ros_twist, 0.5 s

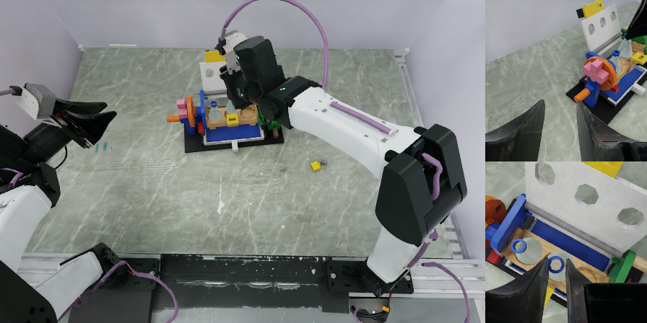R 428 32 165, 66 49 -57, 58 -81 -3, 17. L 330 304 232, 79 -61 0, -61 -79 0, 32. Camera 1 -1 720, 39 1 -92, 1 -100 0

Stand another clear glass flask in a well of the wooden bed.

right_twist: {linear: {x: -0.003, y: 0.001, z: -0.013}, angular: {x: 0.01, y: 0.02, z: 0.00}}
right_gripper: {position: 0.000}
left_twist: {linear: {x: 0.000, y: 0.000, z: 0.000}, angular: {x: 0.00, y: 0.00, z: 0.00}}
left_gripper: {position: 0.031}
